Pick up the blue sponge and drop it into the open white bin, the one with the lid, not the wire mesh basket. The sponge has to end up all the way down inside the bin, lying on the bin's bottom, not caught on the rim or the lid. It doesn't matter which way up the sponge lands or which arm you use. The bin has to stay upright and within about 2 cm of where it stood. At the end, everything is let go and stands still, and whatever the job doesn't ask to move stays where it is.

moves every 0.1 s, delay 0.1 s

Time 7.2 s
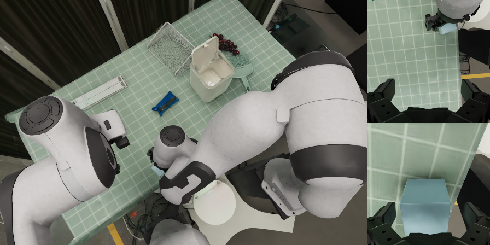C575 R474736267482596481572500431085e551587277 L445668273502600496547496412085e501580172

R498506503501499499460
R498504503501499500460
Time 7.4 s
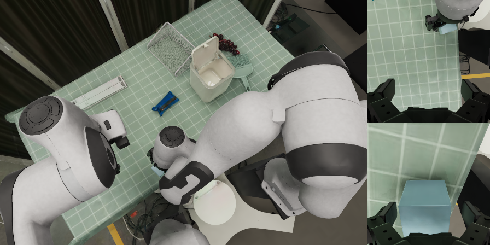C575 R474737267482596480572499431073e550588277 L445668273502600496547496412085e501580172

R499502503501499500460
R499501503501499500460
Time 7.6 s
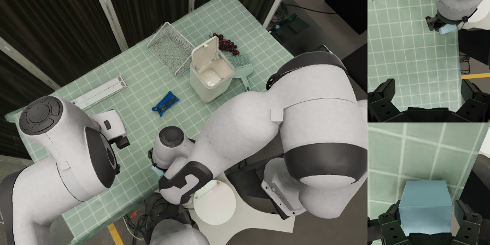C575 R474737267482596480572499431059e550588277 L445668273502600496547496412085e501580172

R499501503501499500460
R499501503501499499460
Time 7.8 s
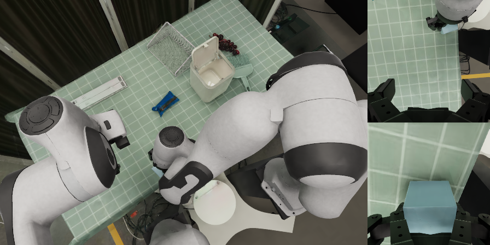C575 R474737267482596481573500432039e550588277 L445668273502600496547496412085e501580172

R500501503501500499461
R500501502500501499461
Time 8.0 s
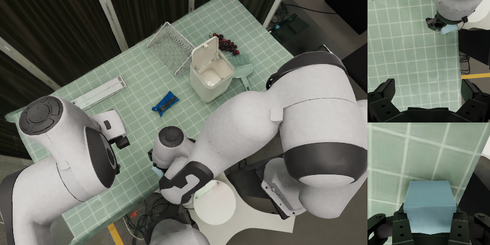C575 R474737268482597481574501432039e550588277 L445668273502600496547496412085e501580172

R501501499500501499461
R501501498
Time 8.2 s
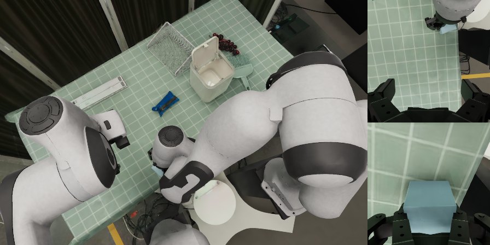C575 R474737268482597482573501432039e550588277 L445668273502600496547496412085e501580172

hold
hold
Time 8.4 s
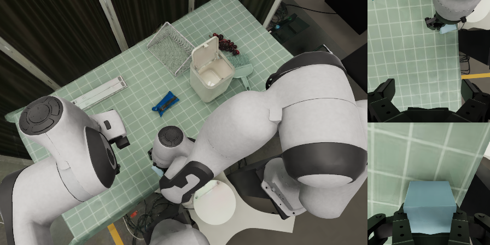C575 R474738268482597482573500432039e550588277 L445668273502600496547496412085e501580172

hold
hold
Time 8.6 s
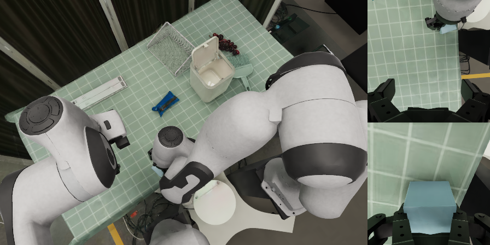C575 R474738268482597482573500432039e550588277 L445668273502600496547496412085e501580172

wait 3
R502488503
R503477505
R508462515499508500490
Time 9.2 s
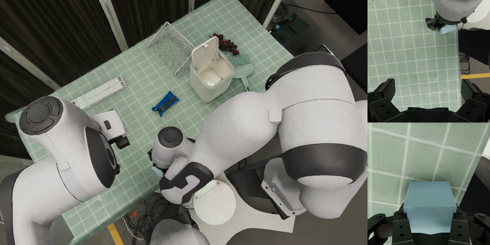C575 R474737268483597481573500432039e550587277 L445668273502600496547496412085e501580172

R513448525500517501490
R521442535500523501490
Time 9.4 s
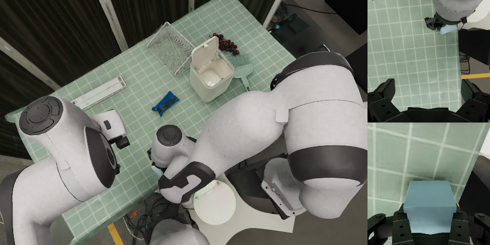C575 R473732270482597482569499428039e554585275 L445668273502600496547496412085e501580172

R529441540501526500490
R535444542501528500490
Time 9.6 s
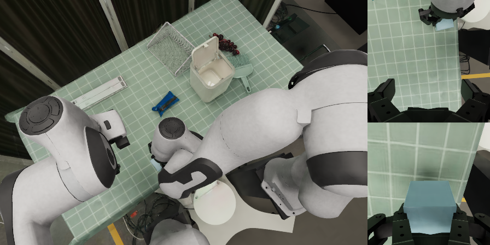C575 R475725276480597484560499420039e561581273 L445668273502600496547496412085e501580172

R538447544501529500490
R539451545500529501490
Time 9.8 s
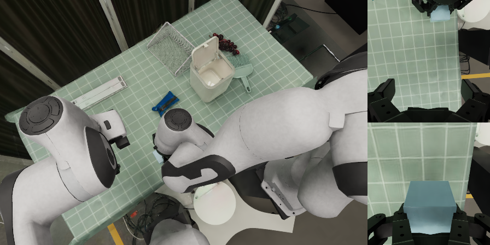C575 R478718282478597487548499412039e569578269 L445668273502600496547496412085e501580172

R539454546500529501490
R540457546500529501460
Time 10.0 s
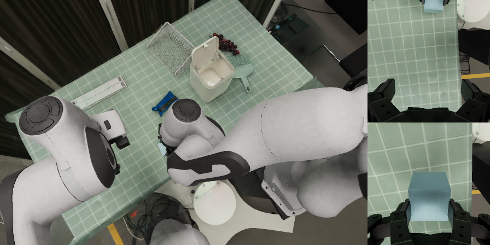C575 R481713288477597490538500408040e574576267 L445668273502600496547496412085e501580172

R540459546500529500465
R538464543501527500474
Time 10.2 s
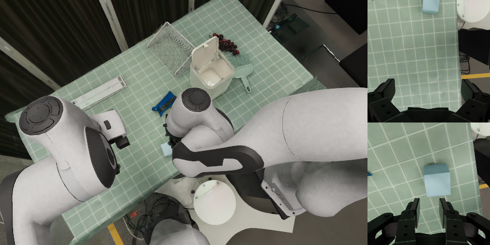C575 R485707295475597493524499403021e581574264 L445668273502600496547496412085e501580172

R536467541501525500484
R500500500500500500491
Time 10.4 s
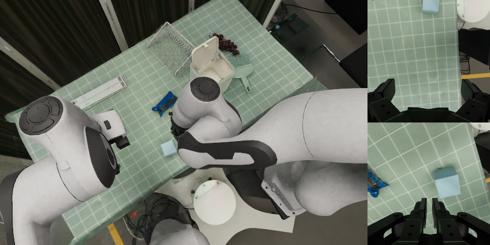C575 R490701303474597497507499400001e587573260 L445668273502600496547496412085e501580172

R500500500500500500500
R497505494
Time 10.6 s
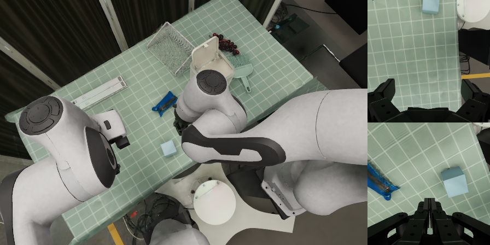C575 R491700304474597497506499400001e588573259 L445668273502600496547496412085e501580172

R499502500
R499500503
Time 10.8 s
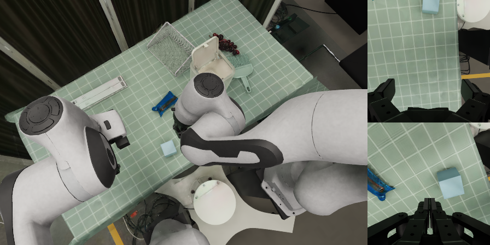C575 R490701302475597496508498400001e587573260 L445668273502600496547496412085e501580172

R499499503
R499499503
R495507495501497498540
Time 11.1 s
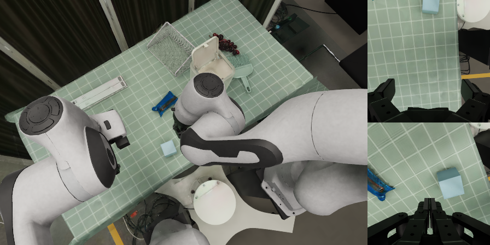C575 R490701302475597496508498400001e587573260 L445668273502600496547496412085e501580172

R490515487502493495540
R485525478502489491540
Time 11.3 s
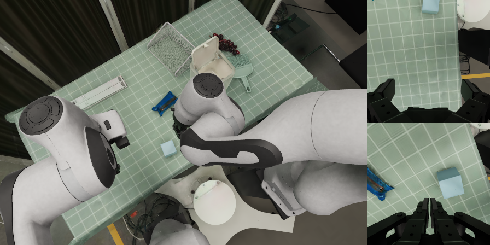C575 R490702302476597496509499400009e586573260 L445668273502600496547496412085e501580172

R482532472502487489540
R482531475502488490540
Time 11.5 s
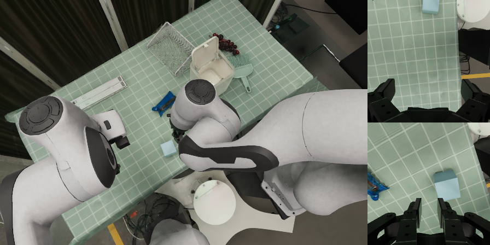C575 R487706297481598497517500401030e582574262 L445668273502600496547496412085e501580172

R483536478502487490540
R485539481502487490540
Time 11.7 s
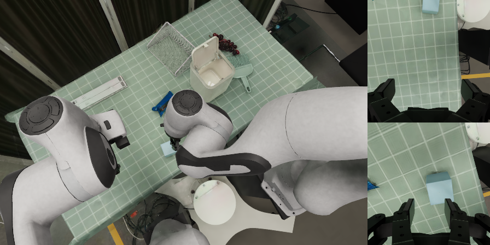C575 R485710293487599498523501403048e577575266 L445668273502600496547496412085e501580172

R487536485502488491537
R489541488501490492528
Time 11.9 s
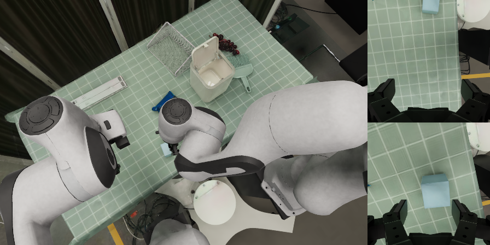C575 R484716291492600499530502405066e572576270 L445668273502600496547496412085e501580172

R491541491501491493519
R493539493501492494510
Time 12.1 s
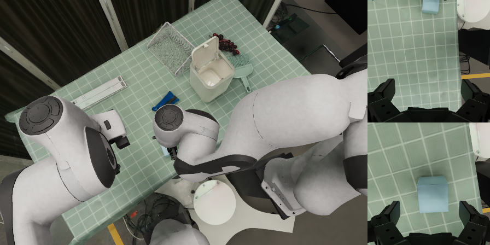C575 R483721289496600500534501406083e567579274 L445668273502600496547496412085e501580172

R494536495501495496500
R494530497501497498500
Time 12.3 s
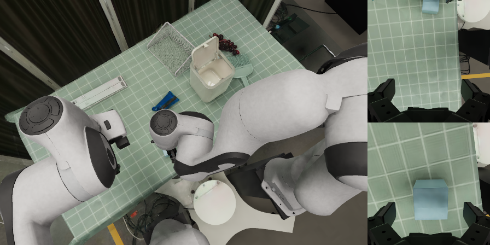C575 R483726289499600500538500407085e563581277 L445668273502600496547496412085e501580172

R494525498
R495520499
